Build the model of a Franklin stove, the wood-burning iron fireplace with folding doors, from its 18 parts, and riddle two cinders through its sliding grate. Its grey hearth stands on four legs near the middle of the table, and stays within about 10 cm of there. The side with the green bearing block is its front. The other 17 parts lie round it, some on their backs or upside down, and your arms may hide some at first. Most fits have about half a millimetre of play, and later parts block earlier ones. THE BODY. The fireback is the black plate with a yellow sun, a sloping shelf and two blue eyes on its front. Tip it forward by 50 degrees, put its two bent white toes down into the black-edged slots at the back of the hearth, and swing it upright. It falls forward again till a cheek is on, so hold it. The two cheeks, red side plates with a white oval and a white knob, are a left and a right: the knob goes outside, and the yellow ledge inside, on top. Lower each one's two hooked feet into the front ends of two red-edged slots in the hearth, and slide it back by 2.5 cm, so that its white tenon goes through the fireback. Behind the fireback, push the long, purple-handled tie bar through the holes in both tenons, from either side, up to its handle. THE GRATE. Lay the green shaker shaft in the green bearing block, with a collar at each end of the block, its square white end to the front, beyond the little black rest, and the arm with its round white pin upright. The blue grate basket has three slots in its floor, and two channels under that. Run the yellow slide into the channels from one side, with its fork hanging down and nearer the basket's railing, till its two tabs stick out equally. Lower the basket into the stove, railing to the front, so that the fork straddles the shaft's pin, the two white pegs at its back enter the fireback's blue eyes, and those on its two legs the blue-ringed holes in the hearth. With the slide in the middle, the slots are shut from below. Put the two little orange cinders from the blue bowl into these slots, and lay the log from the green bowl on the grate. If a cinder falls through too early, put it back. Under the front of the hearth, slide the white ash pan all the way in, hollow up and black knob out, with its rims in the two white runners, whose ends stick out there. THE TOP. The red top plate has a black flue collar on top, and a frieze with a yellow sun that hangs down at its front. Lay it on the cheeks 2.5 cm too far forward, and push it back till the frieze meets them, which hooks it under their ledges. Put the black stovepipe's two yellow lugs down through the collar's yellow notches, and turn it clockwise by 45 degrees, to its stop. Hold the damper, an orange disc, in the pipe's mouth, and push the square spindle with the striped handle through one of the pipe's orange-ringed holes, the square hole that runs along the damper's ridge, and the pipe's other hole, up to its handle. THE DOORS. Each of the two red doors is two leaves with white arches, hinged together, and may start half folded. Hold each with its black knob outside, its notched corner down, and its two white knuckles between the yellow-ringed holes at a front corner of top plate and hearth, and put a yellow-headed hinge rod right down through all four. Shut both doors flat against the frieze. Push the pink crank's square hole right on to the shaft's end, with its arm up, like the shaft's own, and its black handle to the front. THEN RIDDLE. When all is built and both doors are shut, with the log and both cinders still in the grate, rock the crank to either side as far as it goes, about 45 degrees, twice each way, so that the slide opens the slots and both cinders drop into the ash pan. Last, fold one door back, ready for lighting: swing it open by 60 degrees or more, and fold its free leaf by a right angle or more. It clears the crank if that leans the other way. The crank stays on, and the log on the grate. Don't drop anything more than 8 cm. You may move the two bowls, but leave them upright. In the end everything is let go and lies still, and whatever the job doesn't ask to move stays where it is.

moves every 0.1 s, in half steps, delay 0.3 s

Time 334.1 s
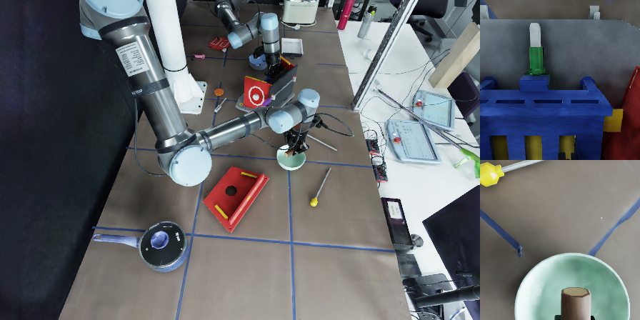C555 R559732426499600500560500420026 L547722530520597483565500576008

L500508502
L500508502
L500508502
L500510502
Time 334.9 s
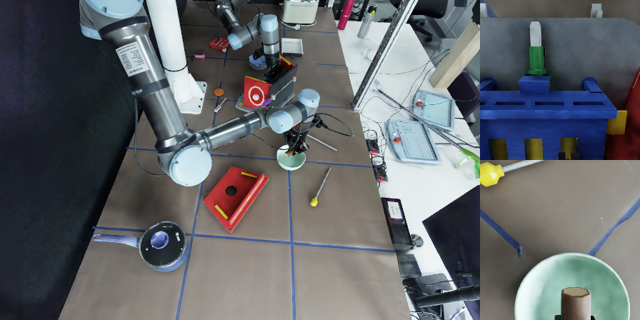C555 R559732426499600500560500420026 L547723529520596482566500576008

L500506504
L500504504
L500504504
L500502504
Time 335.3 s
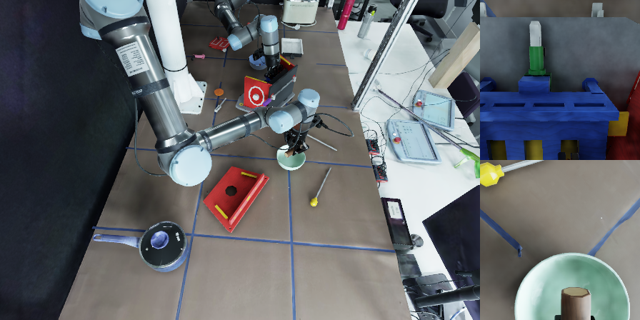C555 R559732426499600500560500420026 L547724529520596482566500576008

L500502502
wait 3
L500500500502500500515
L500500500500500500515
L500500500500500500515
L500500500500500500515
L500498498500500500507
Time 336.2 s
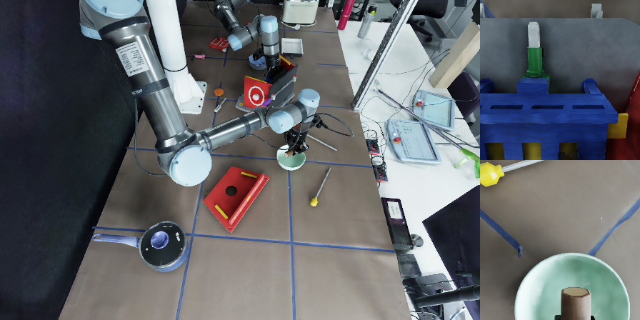C555 R559732426499600500560500420026 L547724530520597483565500576008

hold
hold
hold
hold
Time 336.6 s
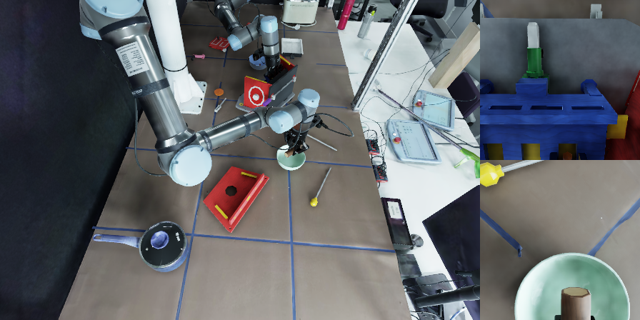C555 R559732426499600500560500420026 L547724530520597483565500576023

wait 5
L498490504
L497478506
L495466506
L495464508
L495460510
L495458512
L495456512
L495452512
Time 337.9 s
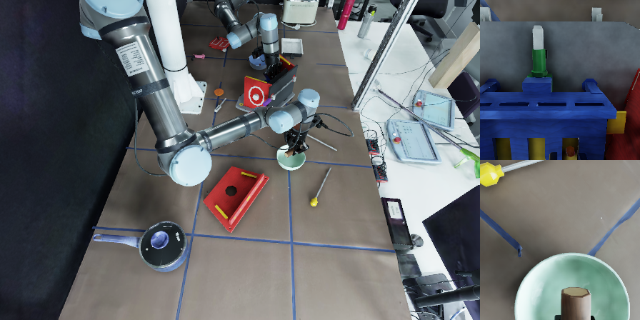C555 R559732426499600500560500420026 L546721529519597483566500576023

L493452515
L493450515
L493452515
L495452512
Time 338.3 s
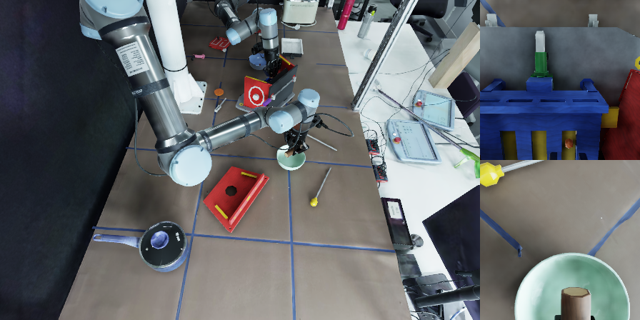C555 R559732426499600500560500420026 L545716530519597483566500576023

L495456514500496500500
L495458514500492500500
L492466525502480500500
L491474533502470500500
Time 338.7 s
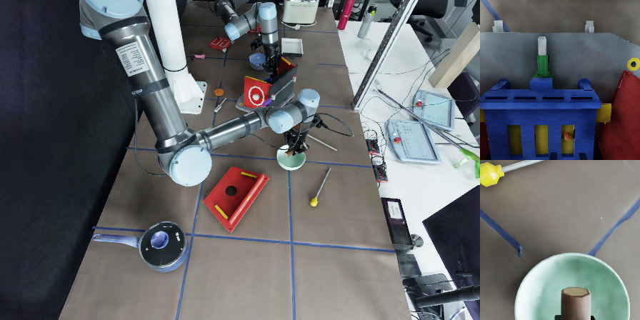C555 R559732426499600500560500420026 L544710531519597483565500576023

L489482541504462500500
L486490545506458500500
L484496547506456501500
L484498549508456499500
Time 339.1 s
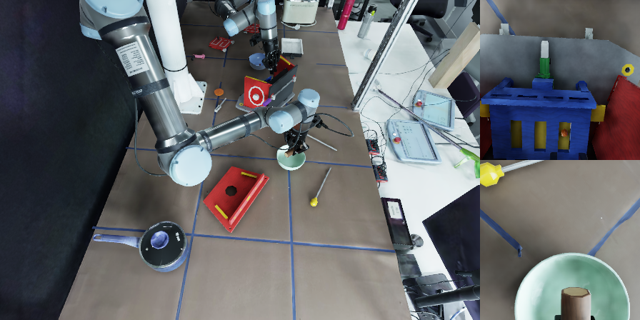C555 R559732426499600500560500420026 L543706534520597485560500580023

L484500549508456499500
L484502551510456499500
L482504552510456499500
L482504552510456499500
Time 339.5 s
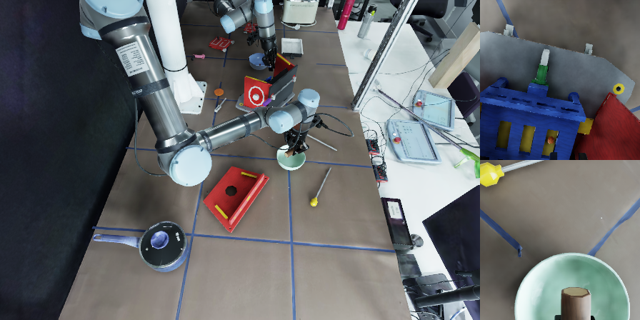C555 R559732426499600500560500420026 L541705539523597491545498589023

L482506552512456497500
L484506551512456497500
L484508551512458497500
L484508549512460497500
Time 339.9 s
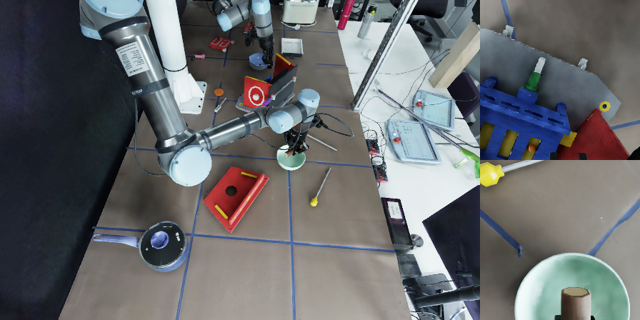C555 R559732426499600500560500420026 L539705545524597499528494596023

L484508549512462497500
L484508549512464495500
L484508549512466495500
L486508549512468495500
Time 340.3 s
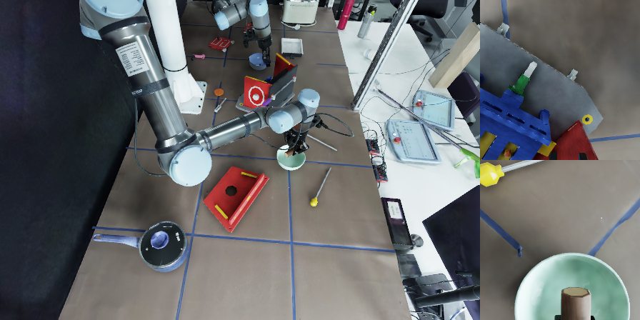C555 R559732426499600500560500420026 L537706551524597508511489599023

L486510549510472495500
L488512549508474495500
L488514549508478495500
L488514549506478496500
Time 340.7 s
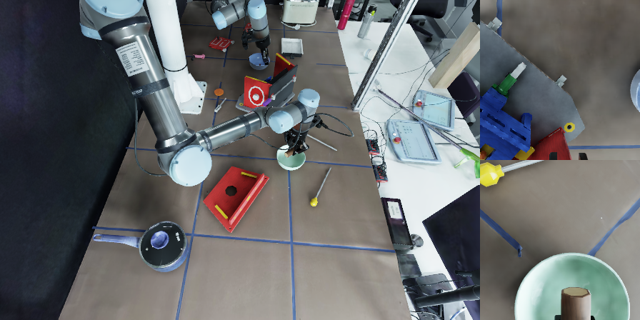C555 R559732426499600500560500420026 L535707556524596516496484599023

L488516551506480496500
L488514549506482496500
L488516549504484496500
L490516549502488496500
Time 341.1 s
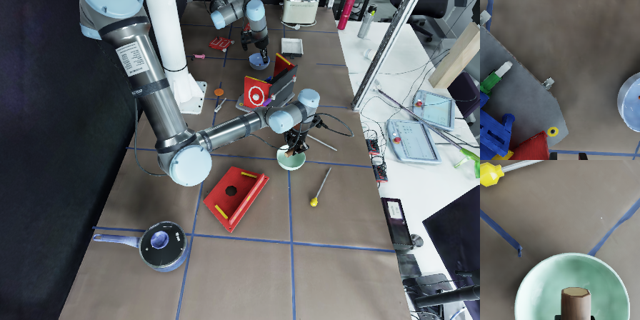C555 R559732426499600500560500420026 L534708562524595522486481597023

L490518549500490496500
L492518549498492496500
L492518547496492496500
L492518547496492496500
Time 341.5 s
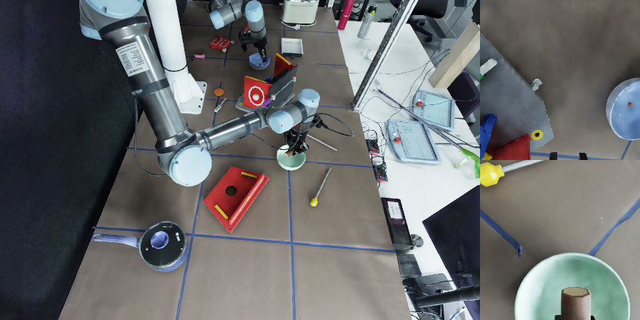C555 R559732426499600500560500420026 L532710567524594525479480596023

L492518547496492496500
L492518545496492496500
L492518545496494496500
L494520545494496497500
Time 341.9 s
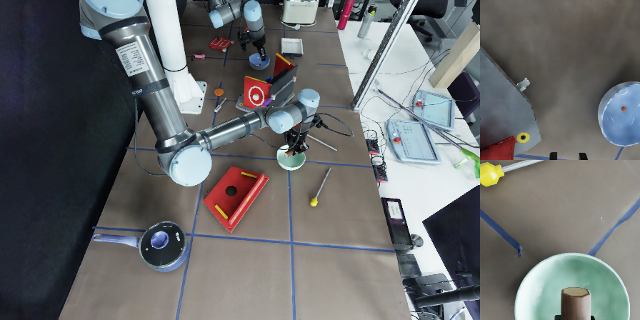C555 R559732426499600500560500420026 L531712573525594525476481595023

L494520545494496499500
L494520545492498499500
L494520545492498499500
L494520547492498499500
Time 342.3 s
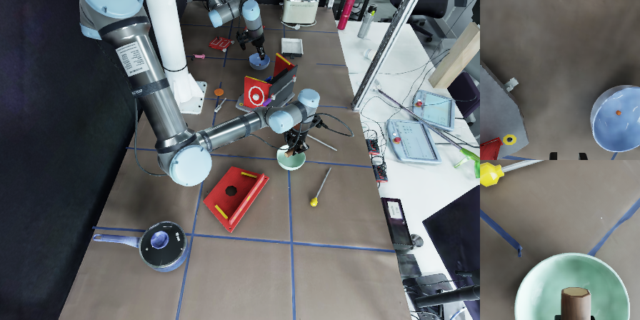C555 R559732426499600500560500420026 L530715578525594524473483595023

L496520547492496499500
L498520546492496499500
L498520544492496499500
L498518544492496499500
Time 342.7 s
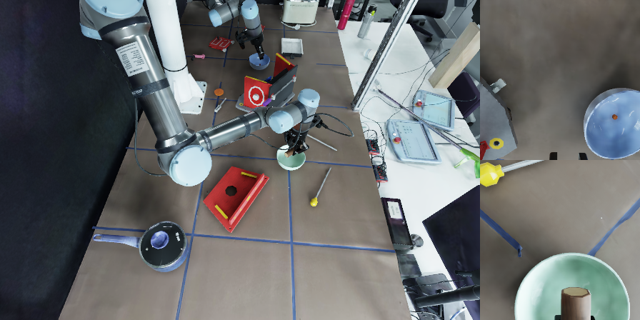C555 R559732426499600500560500420026 L530717583526594521472486595023

L498520546492496501500
L498520546492496501500
L498520546492496501500
L500520546492496501500
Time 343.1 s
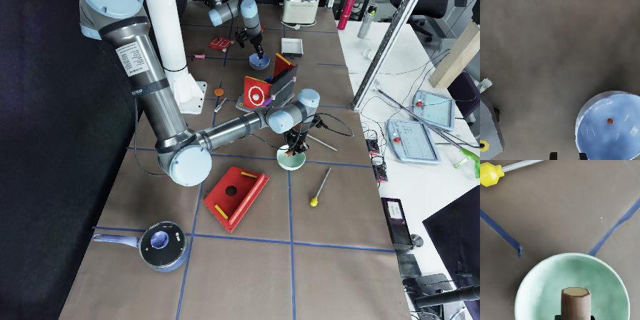C555 R559732426499600500560500420026 L529720588526595519471489595023

L500520546492496499500
L500518544492496499500
L500520544494496499500
L500520544494496500500
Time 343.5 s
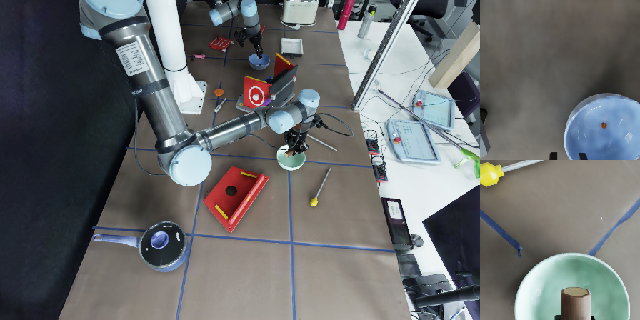C555 R559732426499600500560500420026 L528723593525595516470492595023

L500520544494496500500
L500520544494494500500
L500520544494494500500
L499520542494494500500
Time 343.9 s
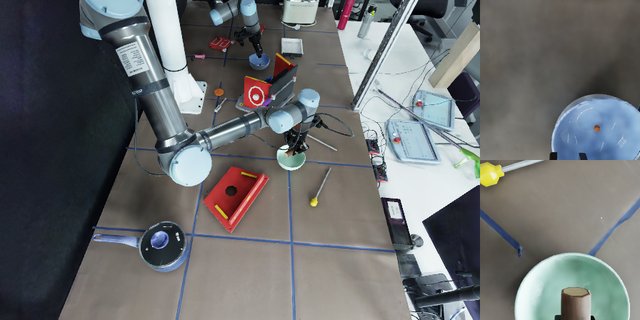C555 R559732426499600500560500420026 L528726599525596514468495595023

L499518538496494500500
L499518536496496500500
L501516534
L500514530498496500500
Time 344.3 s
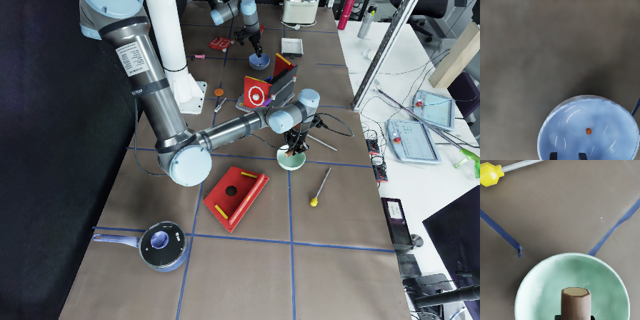C555 R559732426499600500560500420026 L528728604524596512466497594023

L502514526
L502512524498496500500
L502512522498494500500
L502512522
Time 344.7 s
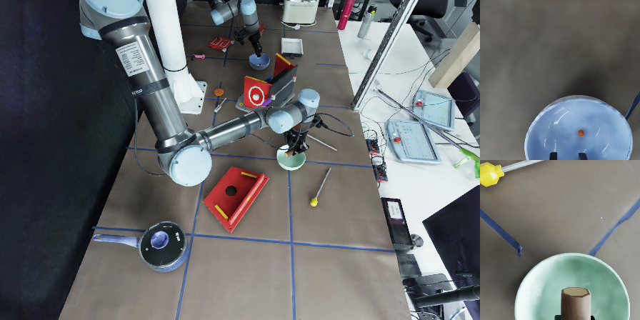C555 R559732426499600500560500420026 L528730607524596511465498594023

L502510520
L501510518
L501508518498496498500
L501508516
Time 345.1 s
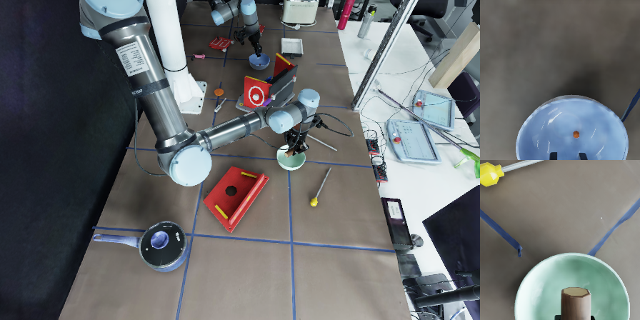C555 R559732426499600500560500420026 L527732609524597511463499593023

L503508514
L503508514
L501506512500496500500
L501506512
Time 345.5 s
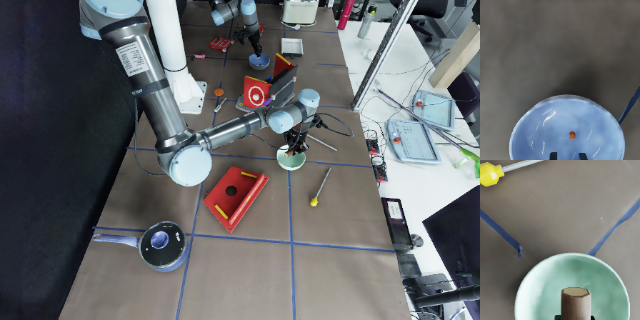C555 R559732426499600500560500420026 L527733611524597510462499593023

L501506512
L501506510
L501506510
L503506510500496500500
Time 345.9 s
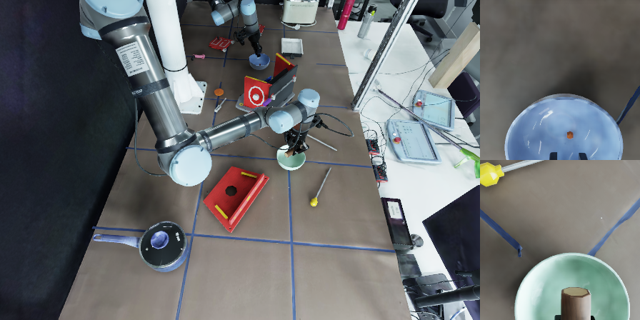C555 R559732426499600500560500420026 L528733612524597510461500592023

L503506510
L503506510
L503506510
L503506510500496500500
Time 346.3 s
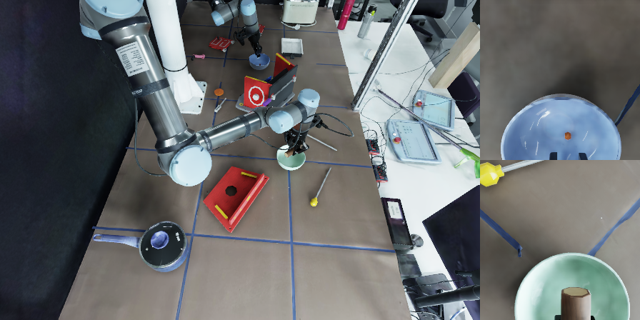C555 R559732426499600500560500420026 L527734613524597511461500592023

L503506508
L502504506
L502502506
L502502504
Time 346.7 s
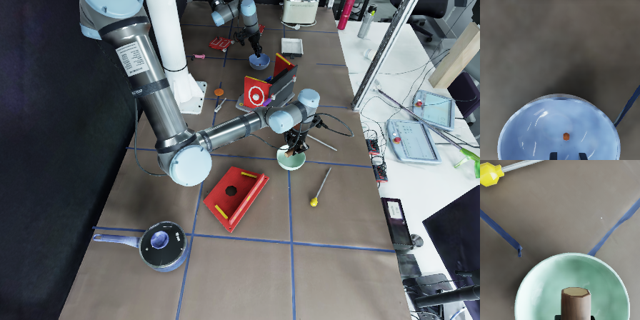C555 R559732426499600500560500420026 L528735614524597511460500591023

L502500504
L502500504
L502500504
hold
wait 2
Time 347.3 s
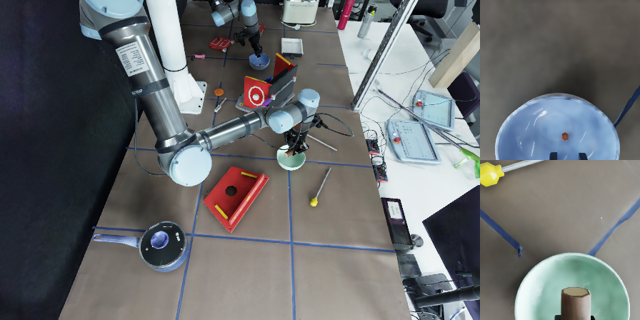C555 R559732426499600500560500420026 L528735614523597511458500591023

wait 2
L502512500
L504522502
L506534501
L506536501
L508540499
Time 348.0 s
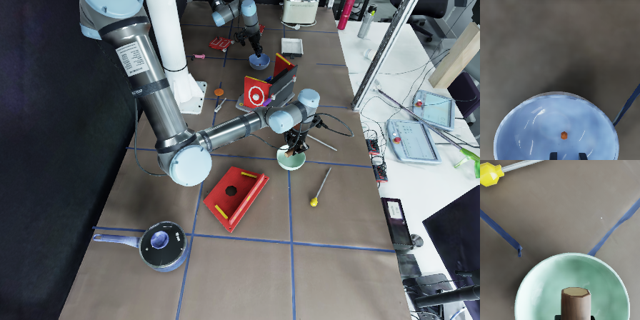C555 R559732426499600500560500420026 L528735614523597511458500591023

L508542499
L508544499
L508546501
L508548501
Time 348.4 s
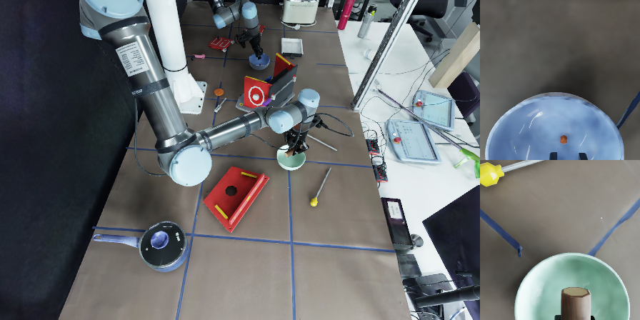C555 R559732426499600500560500420026 L529740615523597511458499591023

L510548501
L510550501
L508544499
L506538500
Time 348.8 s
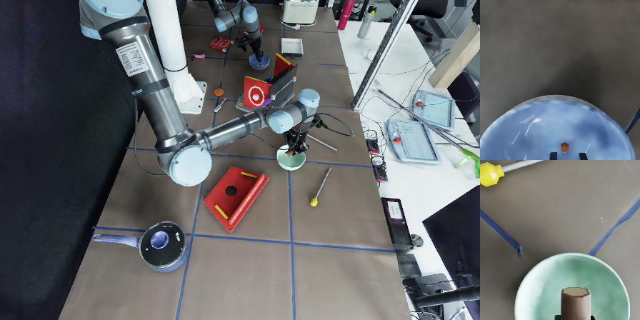C555 R559732426499600500560500420026 L530745616523597511458499591023

L506532500
L504522498
L502514498
L500508496498500500478
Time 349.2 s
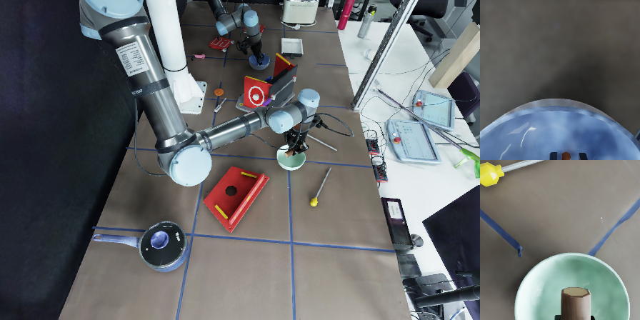C555 R559732426499600500560500420026 L532751616523597511458499591023

L498504496498500500478
L498502496498500500478
L498502496
L498502498500500500491
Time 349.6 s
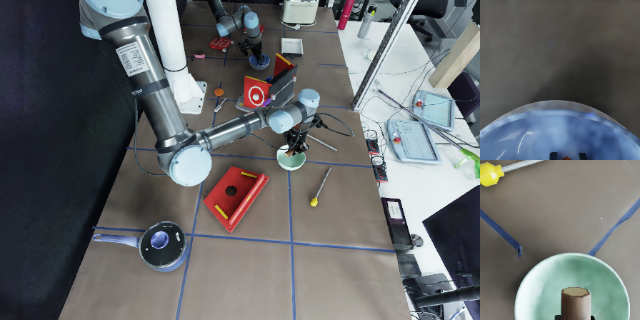C555 R559732426499600500560500420026 L532753616523597511458500591023

L498502500500500500493
L498502500500500500493
L498502500500500500493
hold
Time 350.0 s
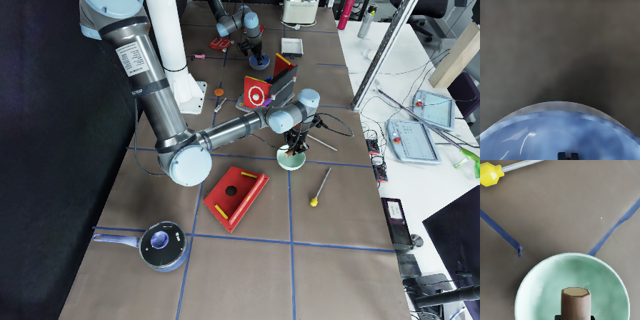C555 R559732426499600500560500420026 L532753616524597510458500591008

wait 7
L498490500
L498478500
L498466500
L500460500
L502454502
L504452502
L504448502
L504448502
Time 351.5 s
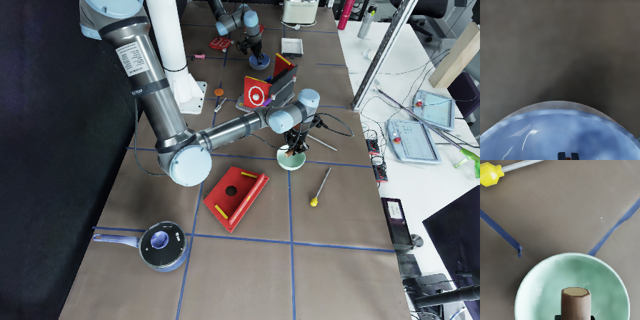C555 R559732426499600500560500420026 L531750616523597510458500591008

L504446502
L504446502
L502446502
L502448502
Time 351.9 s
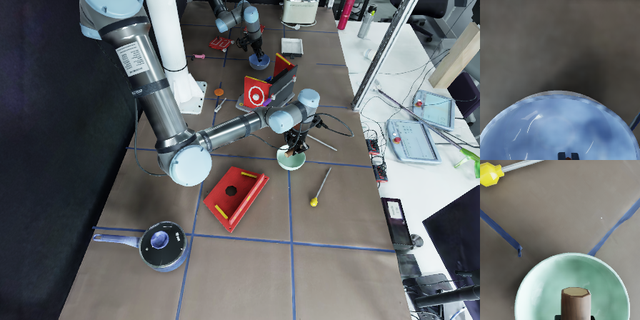C555 R559732426499600500560500420026 L532745616523597510458500591008

L502452502
L502458502
L504468502
L504478502
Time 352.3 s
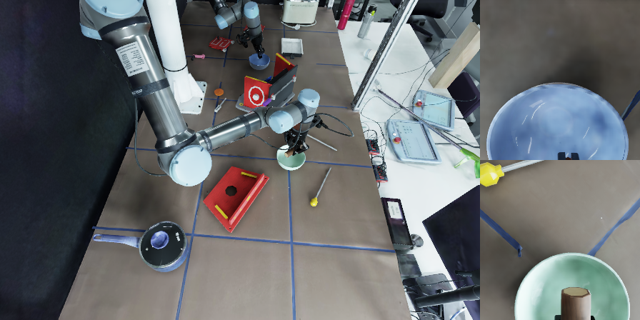C555 R559732426499600500560500420026 L532739616523597510458500591008

L504486502
L502492502
L502494502
L502496502
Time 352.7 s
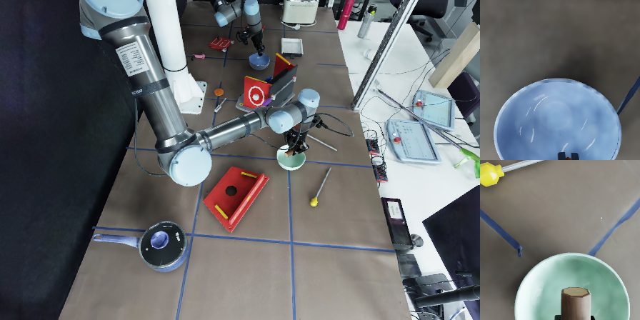C555 R559732426499600500560500420026 L532735616523597510458500591008

L502496502
hold
hold
hold
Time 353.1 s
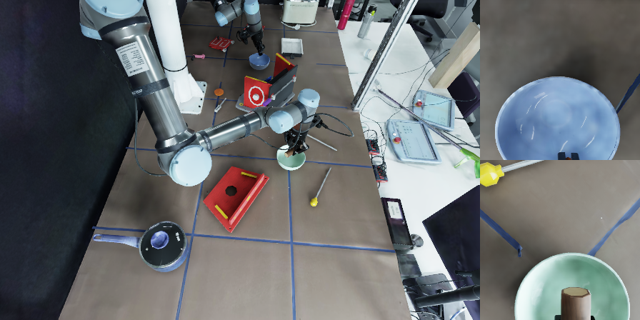C555 R559732426499600500560500420026 L532734616523597510458500591008

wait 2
L500492496500504502493
L500484494500506502493
L501476484500510502493
L500470474500512500493
L501468466500514500493
